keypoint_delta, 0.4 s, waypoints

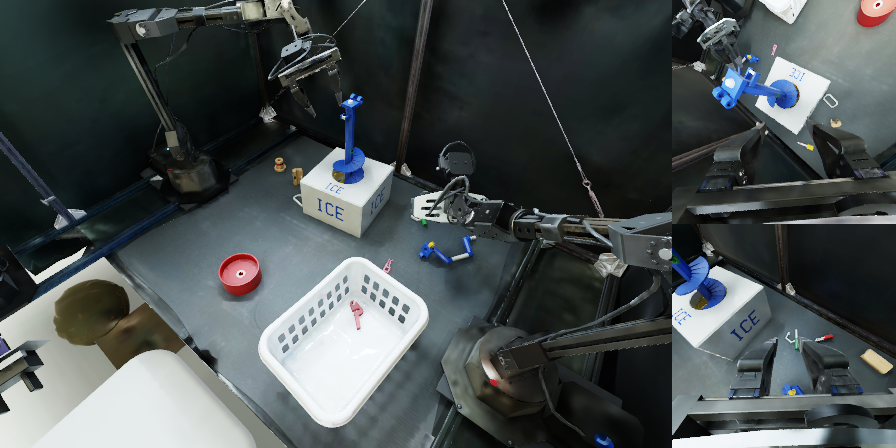R 222 523 567, -11 52 85, 99 8 8, 28. L -25 381 748, 36 83 -43, -92 39 -2, 61. Camera 654, 0 73 68, 100 0 0

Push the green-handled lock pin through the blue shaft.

R518566525521550464513547457 L500500500500500500500499500
